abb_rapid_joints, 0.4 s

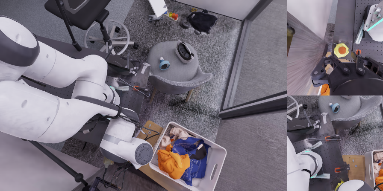R joints 5 -26 -52 -166 -47 125 -13, 163 -208 239, -36 -5 -93, -12 99 -1, 71. Camera 266 -134 1094, -7 24 -97, 96 26 0
MoveAbsJ [5.2,-25.9,-52.1,-166.3,-46.8,124.8,-12.6], vmax, fine, tool0;
g_MoveTo 70.7;

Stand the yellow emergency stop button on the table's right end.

MoveAbsJ [5.9,-24.7,-53.2,-166.6,-46.5,126.4,-13.1], vmax, fine, tool0;
g_MoveTo 70.4;
